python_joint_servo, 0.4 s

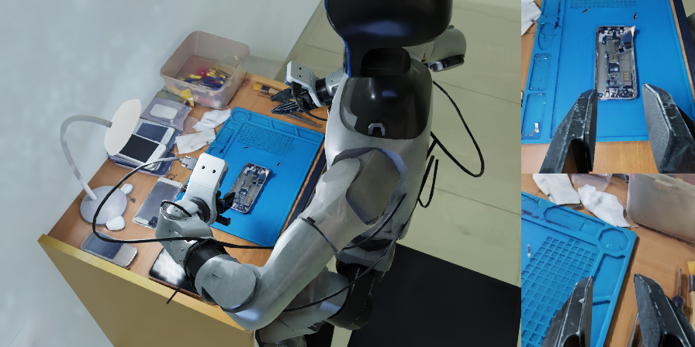R joints 35 -47 8 -23 31 0 -5, 200 -238 61, 86 10 -50, 18 -97 13, 25. L joints -54 66 -68 -3 -42 0 -54, 228 43 103, -15 -80 -58, -98 17 1, 28. Camera 31 527 859, 15 -58 -80, -97 -26 0
right.servo_j([0.618, -0.816, 0.136, -0.410, 0.545, -0.008, -0.090])
right.gripper.move(0.025)
left.servo_j([-0.945, 1.155, -1.187, -0.061, -0.740, -0.003, -0.950])
left.gripper.move(0.028)

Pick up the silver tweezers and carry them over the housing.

right.servo_j([0.762, -0.787, 0.348, -0.354, 0.608, -0.327, -0.362])
right.gripper.move(0.024)
left.gripper.move(0.027)
